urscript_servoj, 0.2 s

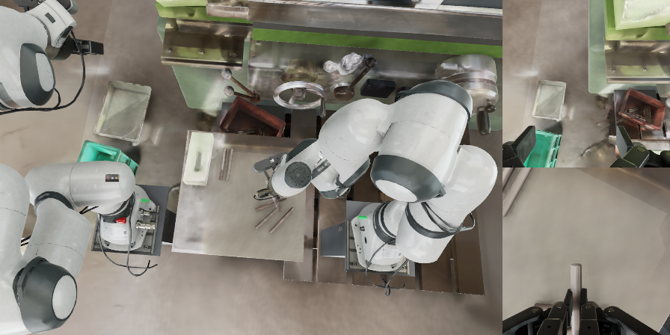R joints 67 17 -4 -155 -74 181 110, 93 -60 66, 7 13 -99, 46 -88 -8, 12. L joints 7 -63 3 -162 -2 127 10, 352 480 463, 48 0 -88, 0 -100 0, 89. Camera -140 7 1242, 26 1 -97, 8 -100 1
servoj([1.1755, 0.3032, -0.0710, -2.6985, -1.2918, 3.1643, 1.9124]) # right
rq_move(221) # right
servoj([0.1280, -1.1029, 0.0528, -2.8317, -0.0384, 2.2207, 0.1765]) # left
rq_move(1) # left

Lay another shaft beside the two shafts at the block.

servoj([0.8317, 0.3976, 0.2002, -2.5741, -0.8945, 3.1326, 1.6750]) # right
rq_move(255) # right
